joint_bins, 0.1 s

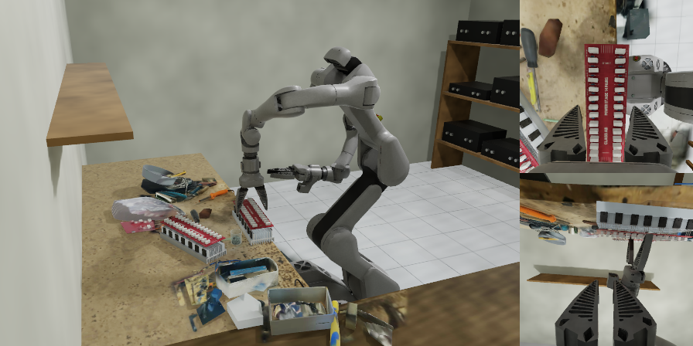R joints -107 -9 -19 -95 149 -54 43, 260 -128 200, 99 -1 13, 2 100 -7, 34. L joints -42 7 115 -93 -74 66 -16, 394 -23 85, -1 3 -100, -100 5 1, 118. Camera 980 1686 915, -32 -88 -34, -94 34 0

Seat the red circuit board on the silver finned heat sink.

128 128 128 128 128 128 128 73 121 130 124 123 124 132 125 255
